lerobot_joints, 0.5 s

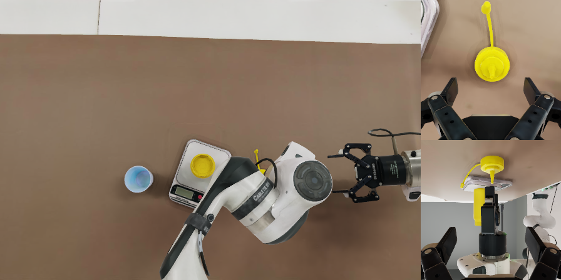R joints -15 7 -6 -126 59 88 41, 473 -329 161, -7 92 -38, -100 -8 0, 87. L joints -75 42 28 -71 -18 110 -57, 457 -179 77, 0 0 -100, 22 -97 0, 88. Camera 458 2 872, 14 -2 -99, 1 -100 2
{"right_j1.pos": -14.7, "right_j2.pos": 7.3, "right_j3.pos": -6.0, "right_j4.pos": -125.9, "right_j5.pos": 58.8, "right_j6.pos": 88.3, "right_j7.pos": 41.1, "right_grip.pos": 100, "left_j1.pos": -74.6, "left_j2.pos": 42.2, "left_j3.pos": 27.8, "left_j4.pos": -70.5, "left_j5.pos": -18.0, "left_j6.pos": 110.0, "left_j7.pos": -57.4, "left_grip.pos": 100}

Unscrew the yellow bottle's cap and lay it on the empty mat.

{"right_j1.pos": -14.7, "right_j2.pos": 7.3, "right_j3.pos": -6.0, "right_j4.pos": -125.9, "right_j5.pos": 58.8, "right_j6.pos": 88.3, "right_j7.pos": 41.1, "right_grip.pos": 100, "left_j1.pos": -88.5, "left_j2.pos": 20.2, "left_j3.pos": 31.3, "left_j4.pos": -87.8, "left_j5.pos": -8.9, "left_j6.pos": 106.4, "left_j7.pos": -67.2, "left_grip.pos": 99}
